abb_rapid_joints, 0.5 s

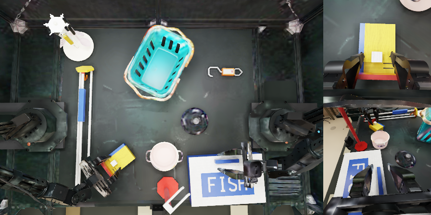R joints 64 -18 71 -89 48 132, -132 -231 111, -2 83 -55, 100 4 1, 44. L joints -49 8 42 44 48 61, -149 178 41, 33 -41 -85, -77 -64 1, 49. Camera -1 3 888, 9 -1 -100, 0 -100 1
T_ROB_R: MoveAbsJ [64.0,-18.3,71.3,-88.7,47.8,132.4], vmax, fine, tool0;
T_ROB_R: g_MoveTo 43.5;
T_ROB_L: MoveAbsJ [-49.4,7.7,41.7,43.9,48.4,60.5], vmax, fine, tool0;
T_ROB_L: g_MoveTo 48.9;

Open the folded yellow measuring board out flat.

T_ROB_R: MoveAbsJ [64.5,-17.9,70.4,-89.1,48.7,132.3], vmax, fine, tool0;
T_ROB_R: g_MoveTo 44.3;
T_ROB_L: MoveAbsJ [-49.4,7.7,41.8,44.0,48.3,60.5], vmax, fine, tool0;
T_ROB_L: g_MoveTo 16.3;
